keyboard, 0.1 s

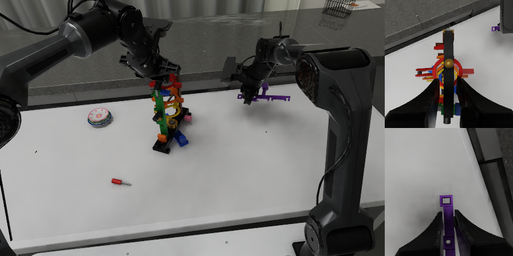R 158 517 685, -5 92 39, 29 -36 89, 11. L -93 357 558, 22 80 56, 93 0 -36, 23. Camera 582, -3 70 72, 100 4 0

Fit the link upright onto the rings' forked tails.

R> d9 s9 q2 l2 x11
